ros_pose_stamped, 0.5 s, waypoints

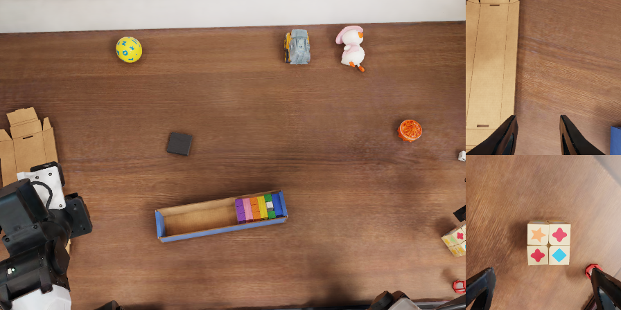R 160 -459 109, 12 -20 -97, -88 -47 -1, 78. L 230 330 172, 59 17 -79, 27 -96 -1, 36. Camera 33 30 896, 37 -1 -93, -3 -100 0
right_pose: {position: {x: 0.1605, y: -0.4589, z: 0.1092}, orientation: {x: 0.851, y: -0.512, z: 0.104, w: 0.058}}
right_gripper: {position: 0.0779}
left_pose: {position: {x: 0.2297, y: 0.3301, z: 0.1724}, orientation: {x: -0.938, y: -0.125, z: -0.320, w: 0.049}}
left_gripper: {position: 0.0357}

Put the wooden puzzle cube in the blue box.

right_pose: {position: {x: 0.1598, y: -0.4653, z: 0.0997}, orientation: {x: 0.840, y: -0.528, z: 0.103, w: 0.064}}
right_gripper: {position: 0.0787}
left_pose: {position: {x: 0.2373, y: 0.3244, z: 0.1876}, orientation: {x: -0.934, y: -0.094, z: -0.342, w: 0.036}}
left_gripper: {position: 0.0363}
